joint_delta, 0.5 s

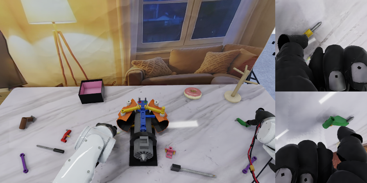R joints -68 -38 52 -59 -8 22 -7, 539 -556 55, 39 16 -91, -39 92 0, 40, tips -62 -105 192, -50 -157 204, -50 -116 104, -25 -109 113, -14 -106 108. L joints 88 -84 -67 -100 104 1 -58, 438 129 52, -5 -3 -100, 96 27 -5, 25, tips -19 121 207, -8 142 206, -23 116 122, -2 109 119, 11 106 111. Camera 88 -19 703, 71 2 -70, 1 -100 -2

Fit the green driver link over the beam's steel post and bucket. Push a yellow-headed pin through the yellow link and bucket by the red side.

R504474492534492486482499t500501500i500500500r500500500 L507507504525495498537502t500500500i500499500
